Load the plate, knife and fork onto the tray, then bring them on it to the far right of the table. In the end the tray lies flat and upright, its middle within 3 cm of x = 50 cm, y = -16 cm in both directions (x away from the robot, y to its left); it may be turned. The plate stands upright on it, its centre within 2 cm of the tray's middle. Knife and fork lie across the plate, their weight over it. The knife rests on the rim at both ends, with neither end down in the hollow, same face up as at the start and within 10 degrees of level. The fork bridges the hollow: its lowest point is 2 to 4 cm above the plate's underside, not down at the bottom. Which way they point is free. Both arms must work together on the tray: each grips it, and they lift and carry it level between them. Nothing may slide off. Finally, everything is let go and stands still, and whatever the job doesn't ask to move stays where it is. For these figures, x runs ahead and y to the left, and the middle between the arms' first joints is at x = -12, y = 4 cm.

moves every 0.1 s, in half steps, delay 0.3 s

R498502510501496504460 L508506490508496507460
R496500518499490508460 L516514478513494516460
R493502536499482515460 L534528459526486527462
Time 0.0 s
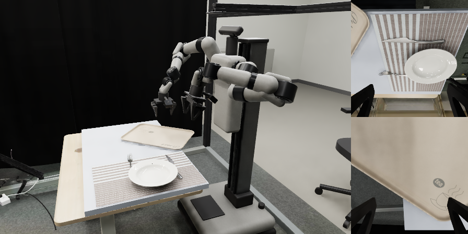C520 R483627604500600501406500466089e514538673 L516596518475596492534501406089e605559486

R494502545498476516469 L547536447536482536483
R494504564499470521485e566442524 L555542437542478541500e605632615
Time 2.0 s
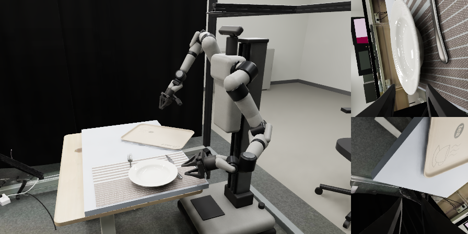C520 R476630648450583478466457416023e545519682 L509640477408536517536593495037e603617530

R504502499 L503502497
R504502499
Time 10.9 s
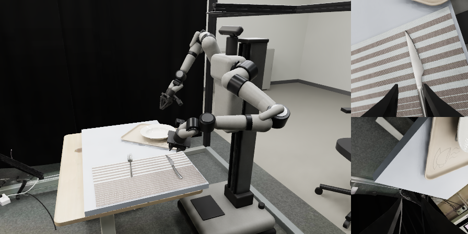C520 R477631649451584477466457416023e545519682 L498637510474585545596524512030e603585491

L496524488497486484500
L495508496498494493500
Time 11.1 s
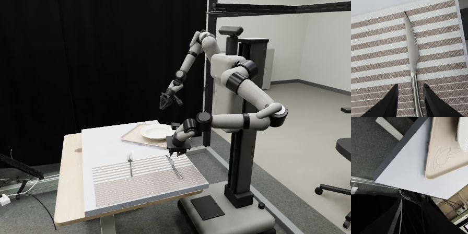C520 R477631649451584477466457416023e545519682 L500641506482589542597510522030e600583489

L500504500
hold
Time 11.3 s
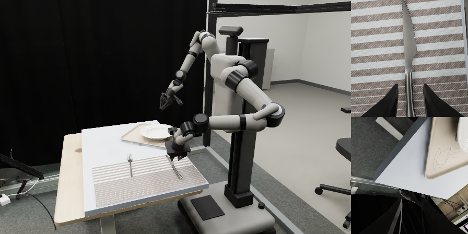C520 R477631649451584477466457416023e545519682 L500644504487591540596502528030e597583489

hold
hold
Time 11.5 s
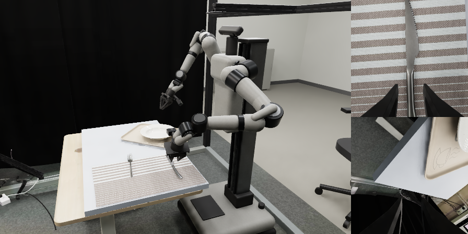C520 R477631649451584477466457416023e545519682 L500645504487591539596501529030e596584489

L502518494
L502532490501502498500
L503542492
L499540496
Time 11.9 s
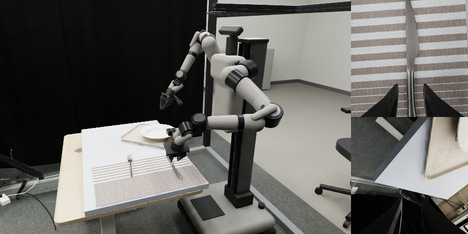C520 R477631649451584477466457416023e545519682 L500645504488591539596500529030e596584489

L496532499
L496524499
